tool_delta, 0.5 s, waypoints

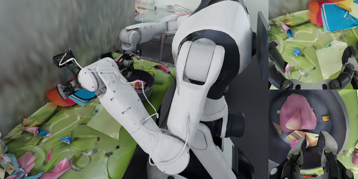R -49 622 896, -10 97 -22, -76 7 65, 26. L -253 434 554, -61 58 54, 66 0 75, 120. Camera 729, 0 64 77, 100 0 0

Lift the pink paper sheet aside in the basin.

R476502576496501515499
